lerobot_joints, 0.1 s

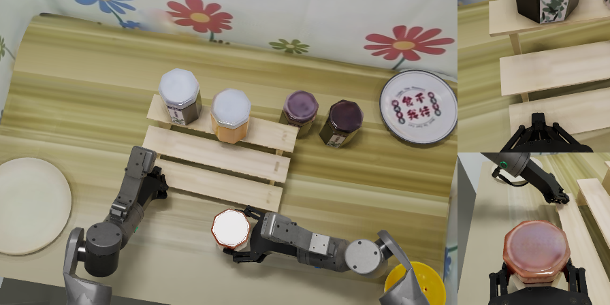R joints 1 34 -42 -106 8 14 41, 269 60 108, 9 89 -44, 99 -11 -1, 70. L joints 28 9 -4 -118 -2 42 -13, 377 242 53, 73 -13 -67, -18 -98 0, 0. Camera 169 56 1042, 26 4 -96, 16 -99 0
{"right_j1.pos": 1.5, "right_j2.pos": 33.6, "right_j3.pos": -41.6, "right_j4.pos": -105.8, "right_j5.pos": 8.5, "right_j6.pos": 14.3, "right_j7.pos": 40.9, "right_grip.pos": 97, "left_j1.pos": 27.8, "left_j2.pos": 9.0, "left_j3.pos": -4.0, "left_j4.pos": -118.3, "left_j5.pos": -2.0, "left_j6.pos": 42.0, "left_j7.pos": -12.8, "left_grip.pos": 0}

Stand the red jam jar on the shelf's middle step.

{"right_j1.pos": -3.5, "right_j2.pos": 34.7, "right_j3.pos": -35.5, "right_j4.pos": -117.7, "right_j5.pos": 11.8, "right_j6.pos": 24.7, "right_j7.pos": 32.3, "right_grip.pos": 78, "left_j1.pos": 27.8, "left_j2.pos": 9.0, "left_j3.pos": -4.0, "left_j4.pos": -118.3, "left_j5.pos": -2.0, "left_j6.pos": 42.0, "left_j7.pos": -12.8, "left_grip.pos": 0}
